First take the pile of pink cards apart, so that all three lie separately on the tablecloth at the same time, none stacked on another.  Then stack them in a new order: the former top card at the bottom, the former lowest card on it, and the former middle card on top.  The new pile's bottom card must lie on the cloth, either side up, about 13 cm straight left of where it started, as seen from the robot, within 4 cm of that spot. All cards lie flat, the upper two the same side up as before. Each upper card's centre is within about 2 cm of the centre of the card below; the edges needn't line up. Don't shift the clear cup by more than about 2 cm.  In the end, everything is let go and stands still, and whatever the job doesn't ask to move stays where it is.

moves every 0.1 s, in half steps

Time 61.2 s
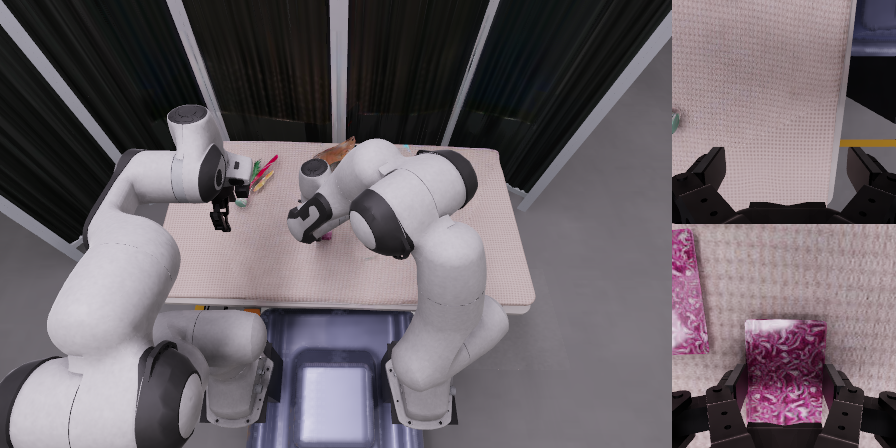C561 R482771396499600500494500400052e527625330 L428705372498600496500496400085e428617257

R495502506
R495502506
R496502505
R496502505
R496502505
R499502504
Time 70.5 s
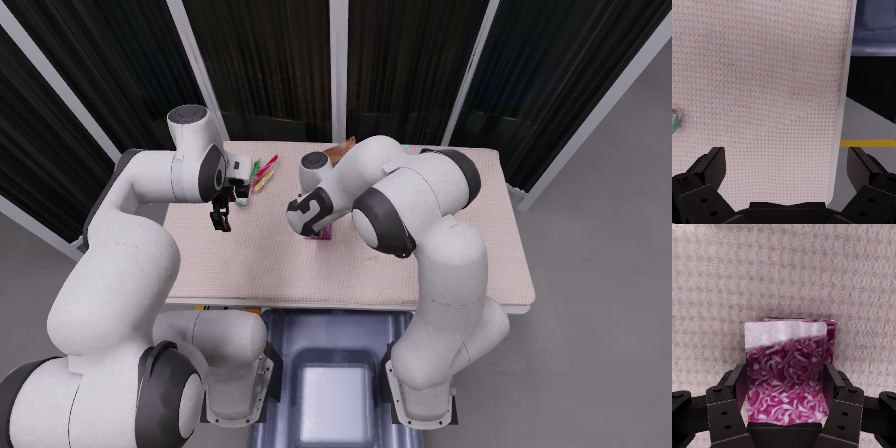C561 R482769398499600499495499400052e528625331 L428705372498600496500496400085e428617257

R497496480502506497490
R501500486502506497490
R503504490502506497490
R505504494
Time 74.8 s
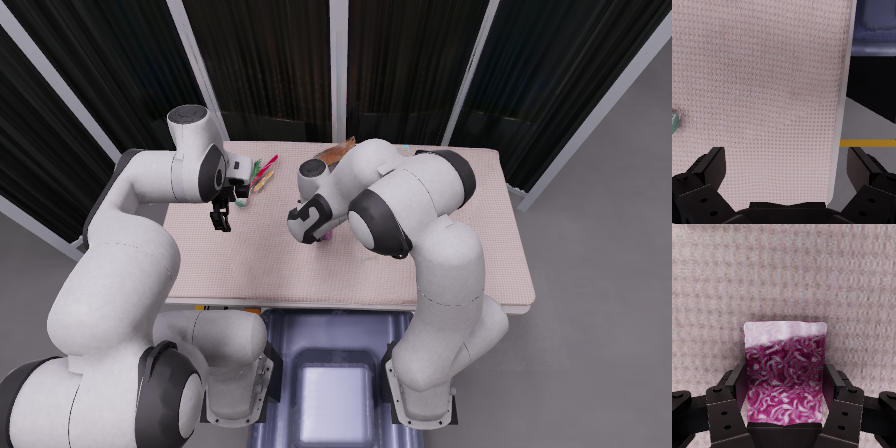C561 R482772396500600500492500400052e527626331 L428705372498600496500496400085e428617257

R498506503
R498502503
R498500503
R498500503
R498500503
R498500503
R498500503
R498500503
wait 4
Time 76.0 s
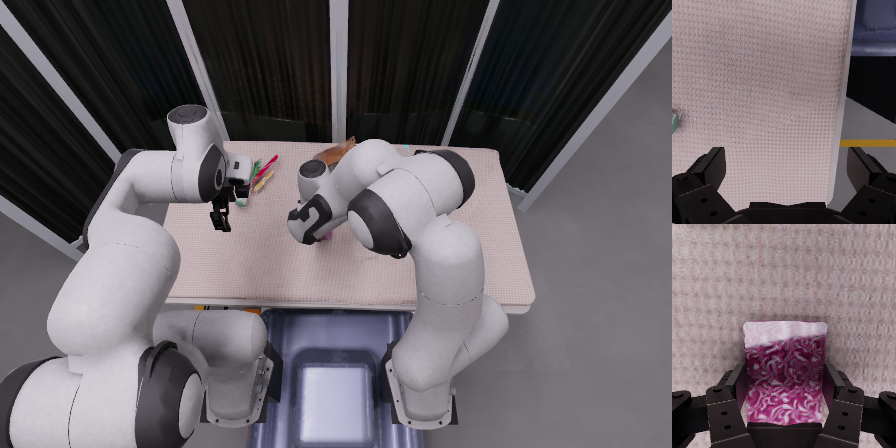C561 R482773396500600500492500400052e526626331 L428705372498600496500496400085e428617257

R498500503500498500523
R499498502500498500523
R499490502500498500522
R500484500500500500513
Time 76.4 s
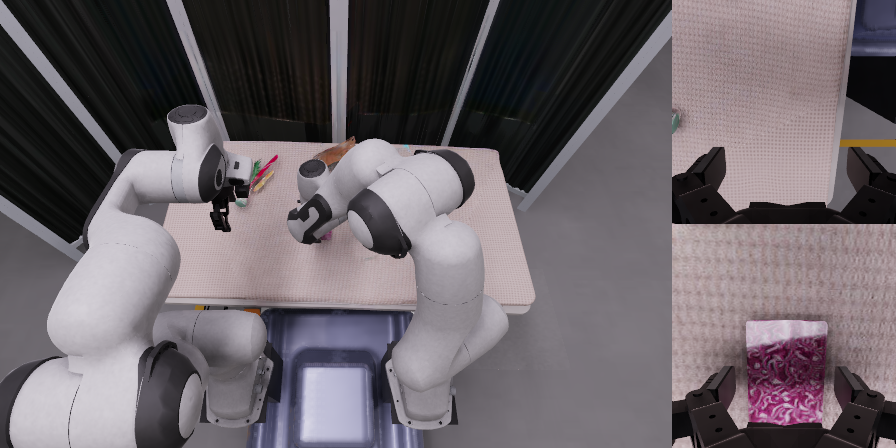C561 R482772396500600500492500400073e526626331 L428705372498600496500496400085e428617257

R500460500500500500505
R502438497
R504416495
R506400489
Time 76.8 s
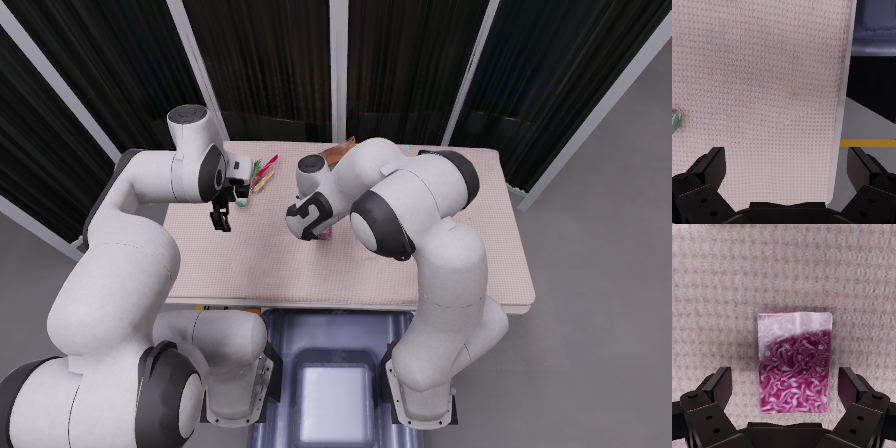C561 R481767398500600502492502400075e528624329 L428705372498600496500496400085e428617257

R508406486
R508418483
R508446479
R508468476
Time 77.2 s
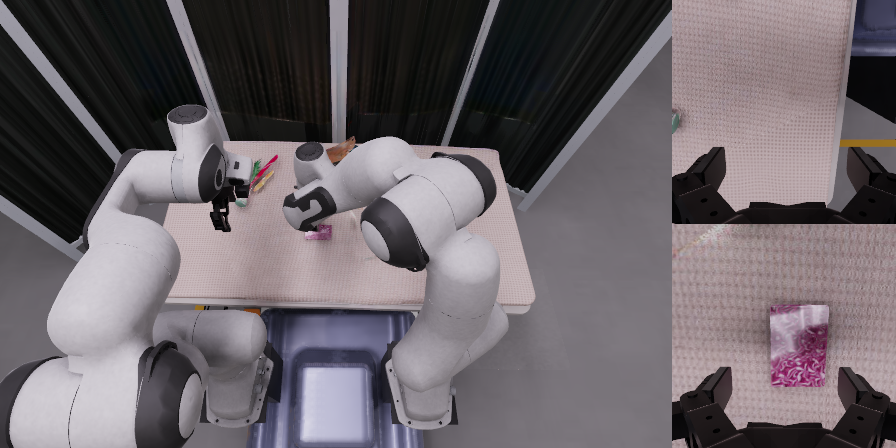C561 R481757399500600503492503400075e531620323 L428705372498600496500496400085e428617257

R508484476494500501500
R508492476493500500500
R508492476493500500500
R508492476494500501500
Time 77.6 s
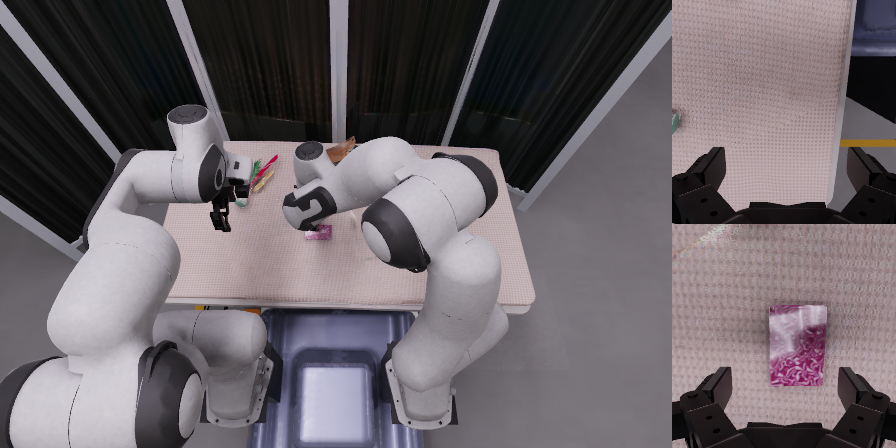C561 R481756399500600502492502400075e531620323 L428705372498600496500496400085e428617257

R507490478
R507490478
R507490478
R507490478
R507490478
R507490480
R506490485
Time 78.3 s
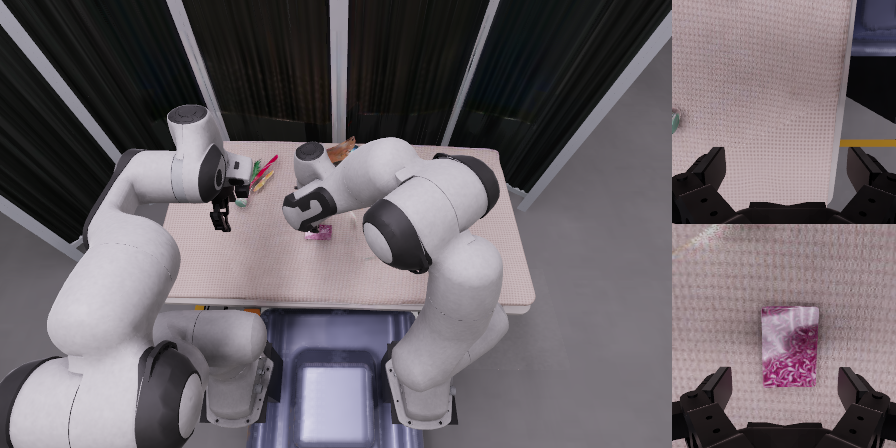C561 R481756397500600501492501400075e532619322 L428705372498600496500496400085e428617257

R506492492
R504494495
R502496497
R502498497
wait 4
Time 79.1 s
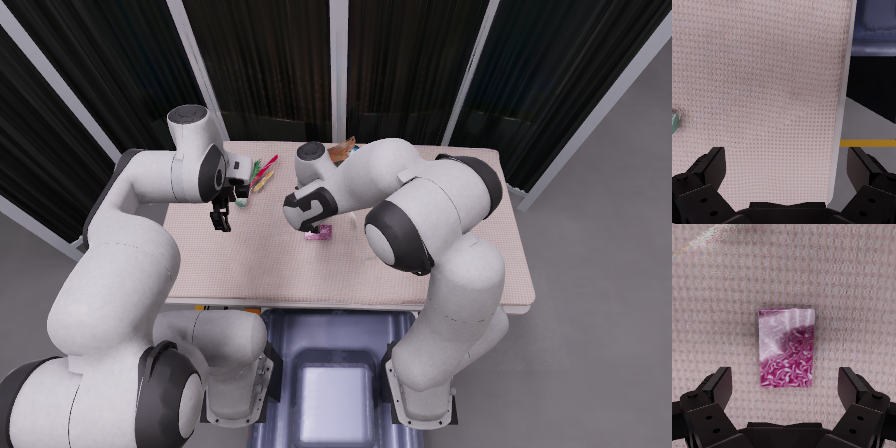C561 R482756396500600501492501400075e532619321 L428705372498600496500496400085e428617257

hold
hold
hold
hold
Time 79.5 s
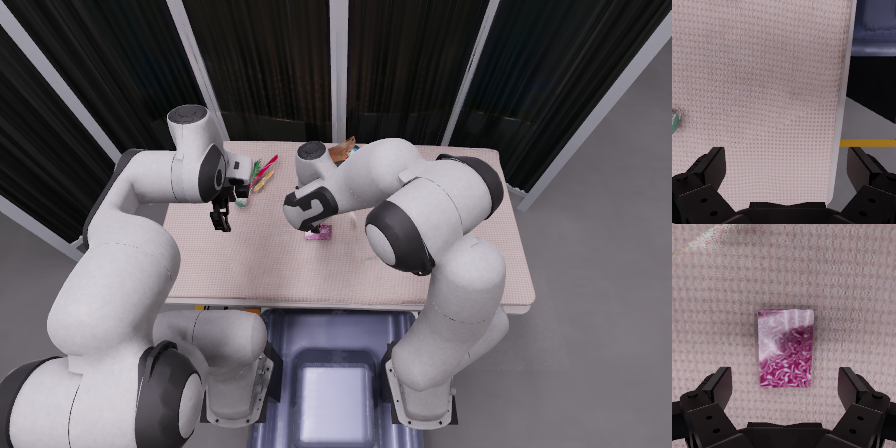C561 R482755396500600500492500400075e533618321 L428705372498600496500496400085e428617257

hold
hold
hold
hold
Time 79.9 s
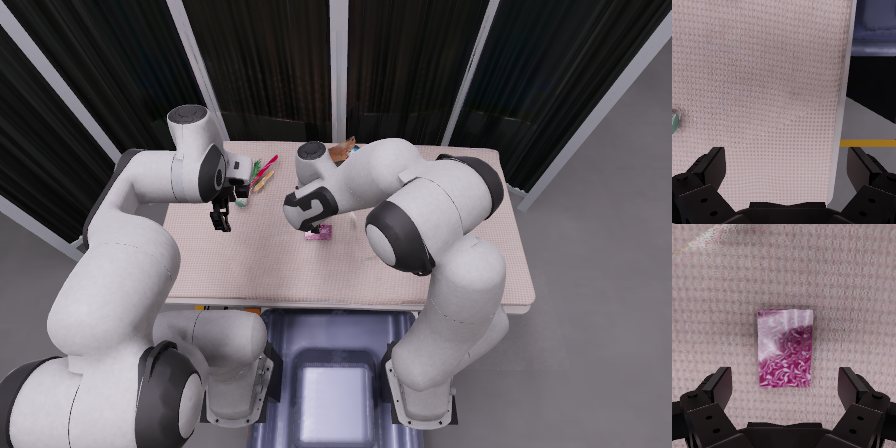C561 R482755396500600500492500400075e533618321 L428705372498600496500496400085e428617257

hold
hold
hold
hold
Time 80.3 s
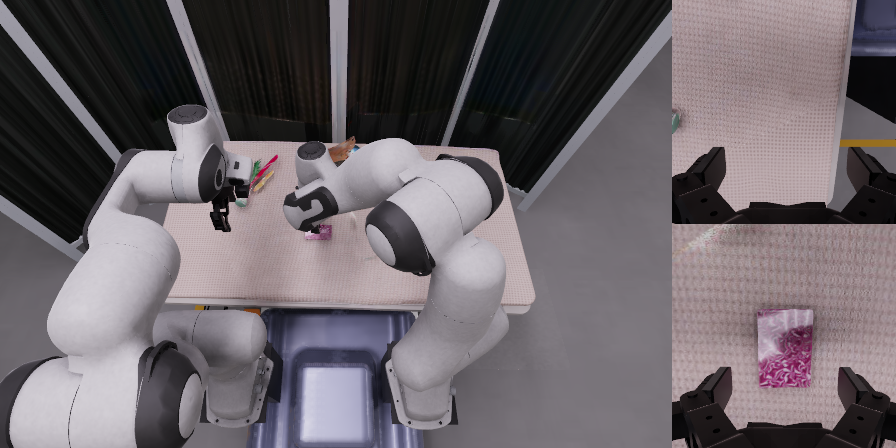C561 R482755396500600500492500400075e533618321 L428705372498600496500496400085e428617257

hold
hold
hold
hold
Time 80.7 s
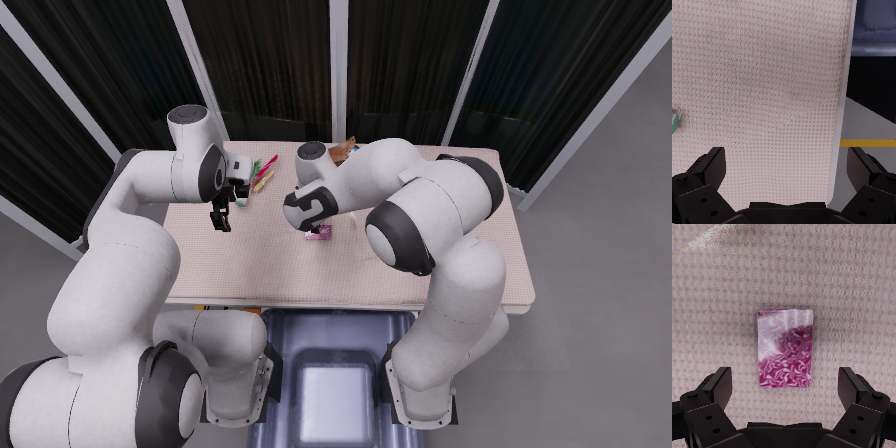C561 R482755396500600500492500400075e533618321 L428705372498600496500496400085e428617257

done
